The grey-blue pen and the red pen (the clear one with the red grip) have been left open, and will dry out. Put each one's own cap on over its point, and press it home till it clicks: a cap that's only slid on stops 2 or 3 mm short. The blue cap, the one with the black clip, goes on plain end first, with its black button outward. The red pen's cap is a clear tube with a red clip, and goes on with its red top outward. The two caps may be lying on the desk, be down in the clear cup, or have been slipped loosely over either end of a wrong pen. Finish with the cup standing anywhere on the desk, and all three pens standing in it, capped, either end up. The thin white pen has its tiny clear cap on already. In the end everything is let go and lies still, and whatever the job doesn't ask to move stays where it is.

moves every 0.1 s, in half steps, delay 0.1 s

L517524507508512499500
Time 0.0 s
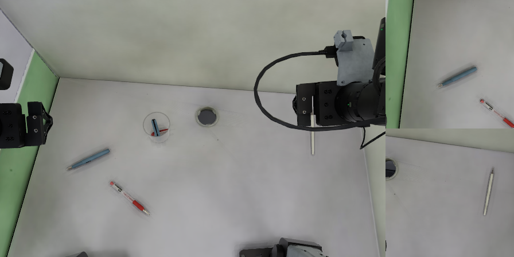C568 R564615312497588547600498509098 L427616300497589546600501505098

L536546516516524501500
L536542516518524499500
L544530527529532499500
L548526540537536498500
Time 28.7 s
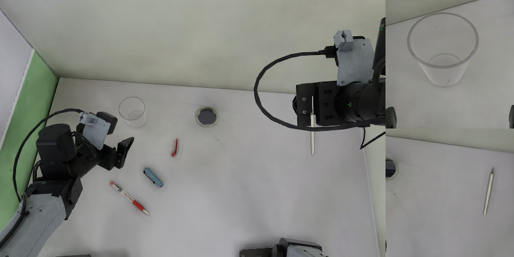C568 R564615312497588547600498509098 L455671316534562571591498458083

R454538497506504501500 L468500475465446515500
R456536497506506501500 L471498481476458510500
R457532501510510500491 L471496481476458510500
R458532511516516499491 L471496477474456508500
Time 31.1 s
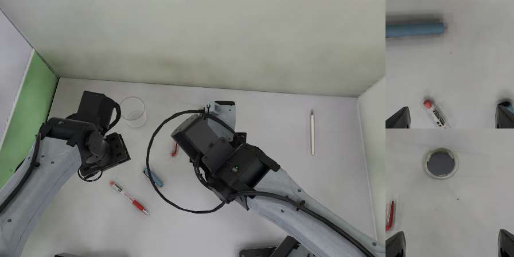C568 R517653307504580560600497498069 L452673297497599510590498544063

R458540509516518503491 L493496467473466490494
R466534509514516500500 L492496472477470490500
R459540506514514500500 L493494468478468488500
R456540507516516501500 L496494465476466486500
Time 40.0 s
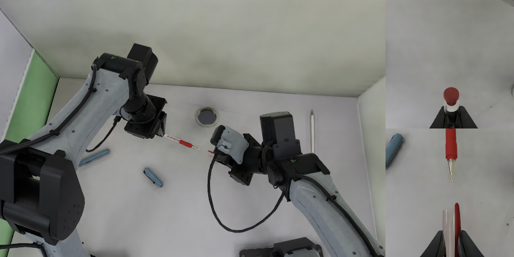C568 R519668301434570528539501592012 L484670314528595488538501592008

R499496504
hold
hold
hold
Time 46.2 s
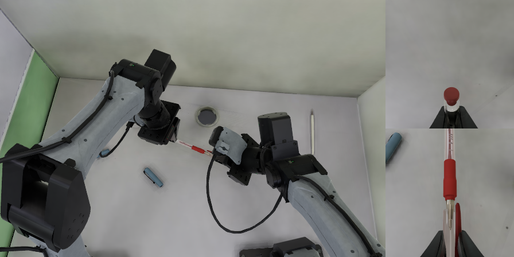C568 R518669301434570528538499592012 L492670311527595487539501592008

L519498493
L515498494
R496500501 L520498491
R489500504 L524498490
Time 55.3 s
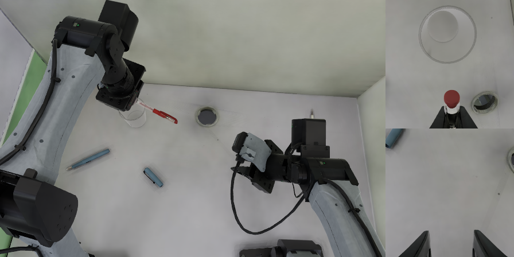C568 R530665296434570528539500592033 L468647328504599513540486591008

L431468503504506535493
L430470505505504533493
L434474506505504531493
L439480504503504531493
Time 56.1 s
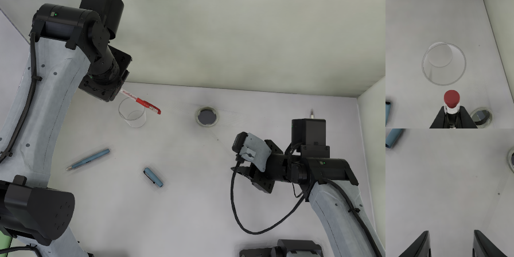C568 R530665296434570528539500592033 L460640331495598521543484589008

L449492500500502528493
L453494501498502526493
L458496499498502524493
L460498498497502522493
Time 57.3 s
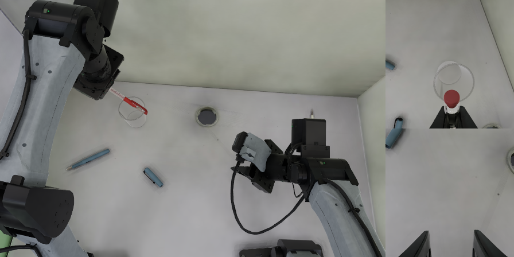C568 R530665296434570528539500592033 L454638331484597521546489588008

hold
hold
hold
hold
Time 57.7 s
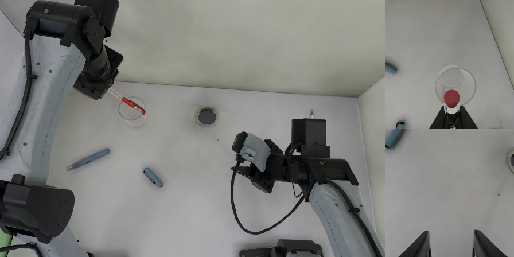C568 R530665296434570528539500592033 L453638332482596521546490588008

hold
L496500510504498515493
L489500520507496530493
L479498529511494542493
L481496531514492551493
L474490534518490553493
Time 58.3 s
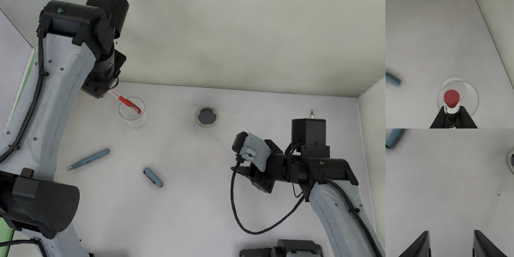C568 R530665296434570528539500592033 L452639334470593521547495588008

L472486538519490556493
L472486534520490552493
L475488530521490548493
L483498520517492533493
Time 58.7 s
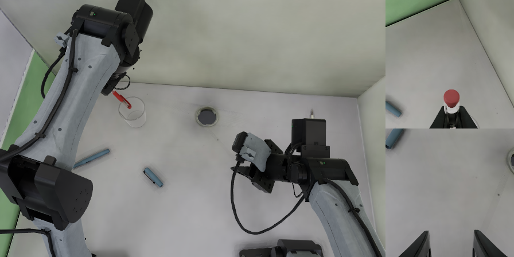C568 R530665296434570528539500592033 L449640338447581525545502589008

L490508511511494522493
L495522503506496513493
L502528500505498507493
L506532499503498505493
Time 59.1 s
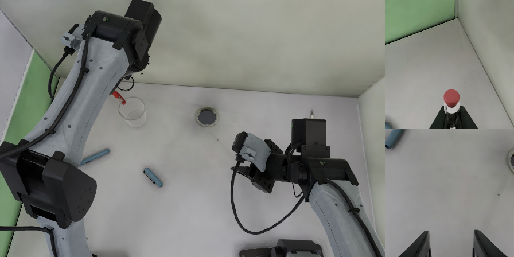C568 R530665296434570528539500592033 L447642340439574527543502590008

L511528498506500503493
L514534498508500503493
L517550495508500503493
L520560491508498501493
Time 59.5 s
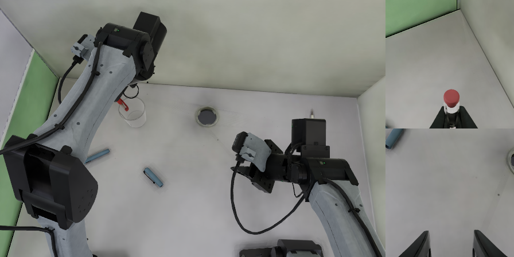C568 R530665296434570528539500592033 L448650339437574526543505590008

L521564493510498500493
L516538499512498498493
L514526502514498498493
L514518502512498498493
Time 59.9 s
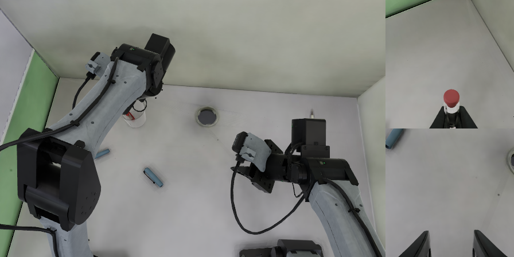C568 R530665296434570528539500592033 L451661338437574525543506590008

L508512499510498500493
L506502499508500501493
L505502497506500501523
L503502496504498499523
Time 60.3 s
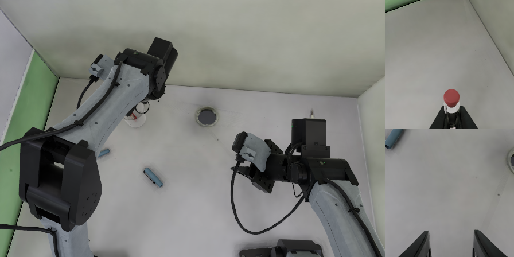C568 R530665296434570528539500592033 L452662338437573527543504590010

L503500496504498499517
L503498494
L503498494
L503496494
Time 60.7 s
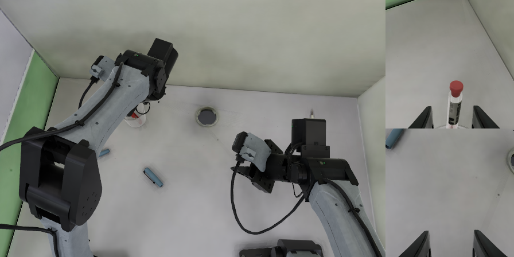C568 R530665296434570528539500592033 L452663338437572528543502590030

L500492498
L500490498
L494466501
L487442504
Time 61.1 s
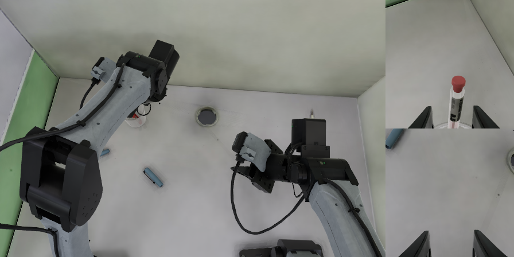C568 R530665296434570528539500592033 L452664338437572528543502590030

L483422507
L480408511
L495444481495506495500
L510486449485510490500
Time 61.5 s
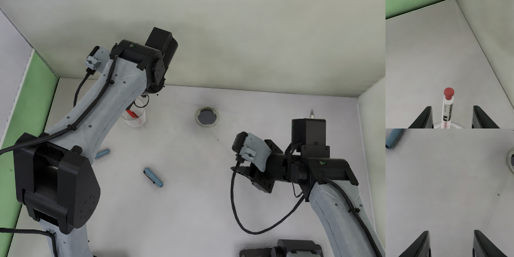C568 R530665296434570528539500592033 L452654340438572531543498590030

L526518429480514487500
L538534425479516480506
L552540427479518476506
L551538433482516475500
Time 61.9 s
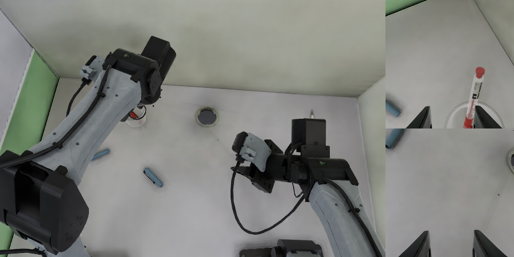C568 R530665296434570528539500592033 L454654329443577528547503588034

L553536436484516475500
L555536436484516473500
L553538436484516475500
L555538434484514473507
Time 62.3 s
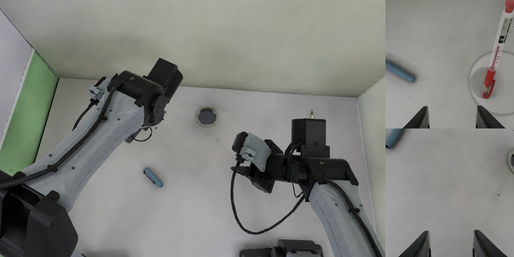C568 R530665296434570528539500592033 L461659318453584526554504584035

L555538432484514473507
L555536436484514473500
L555536434484514473500
L555536434484512473500
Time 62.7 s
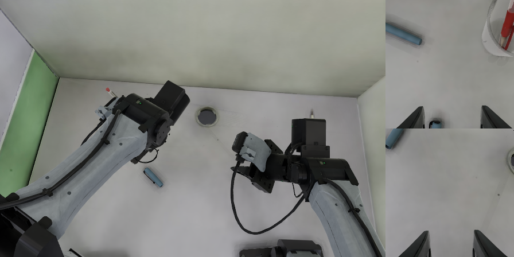C568 R530665296434570528539500592033 L468664307463590523561505579041

L553536436484512473500
L542526454487508478500
L536522463489506480507
L533518469489504482507
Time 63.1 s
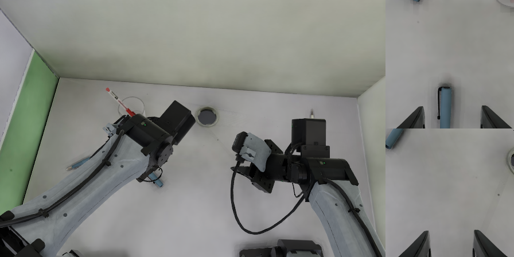C568 R530665296434570528539500592033 L474668298473594520566503575043

L532520465488504484500
L529518468490504486500
L527514472492504489500
L522512477492502489500
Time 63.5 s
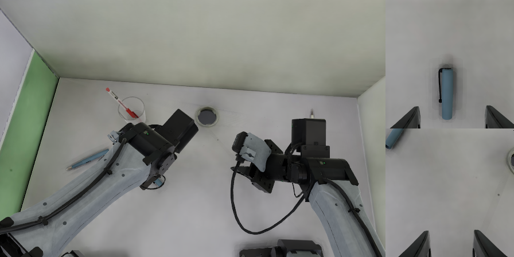C568 R530665296434570528539500592033 L477670293478596517568502573048

L520510479492502489500
L517512480491502491500
L520512479491504491500
L517510480493502491500
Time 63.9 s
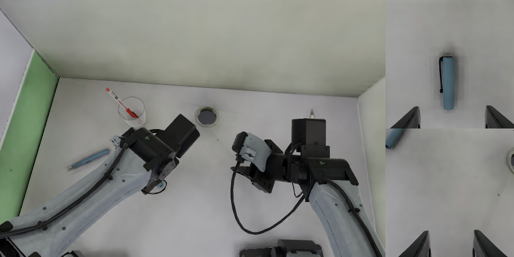C568 R530665296434570528539500592033 L479672291482597516570501572048

L514508486493502493500
L512504490495500493500
L509504493495500495500
L509504493495500495500
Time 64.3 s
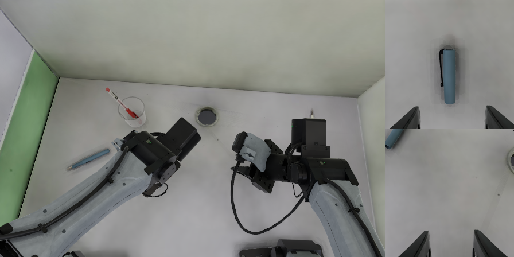C568 R530665296434570528539500592033 L480672289483597515570501571048

L509504493495500495500
L507504493495500495500
L507504495
L505504497
hold
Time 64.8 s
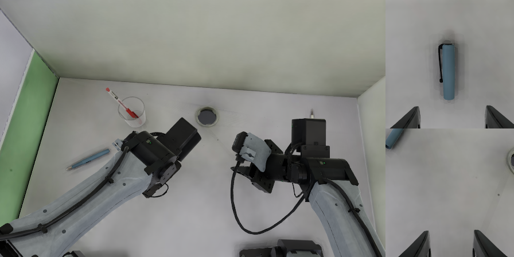C568 R530665296434570528539500592033 L481672289485598514570501571048

hold
hold
hold
L491530509
L482552511
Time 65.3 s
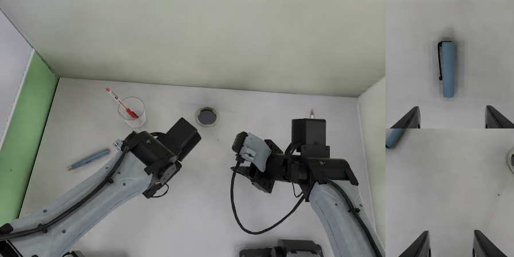C568 R530665296434570528539500592033 L481673288486598513570500571048

L482556511
L483554516500504502500
L491546519
L491544517
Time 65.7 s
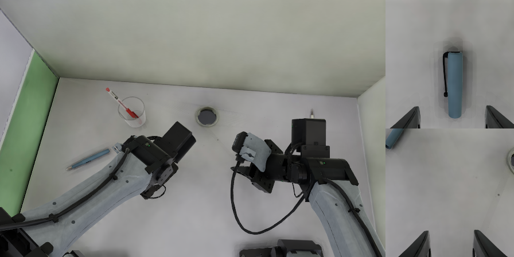C568 R530665296434570528539500592033 L478680289485598513570501571048

L492540515
L494534513
L496528512
L495526507
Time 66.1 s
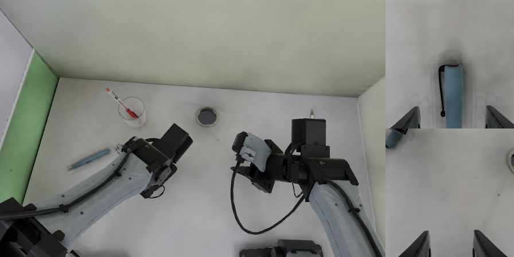C568 R530665296434570528539500592033 L478685290486598513571501571048

L495526505
L493524503
L493522503
L493520503
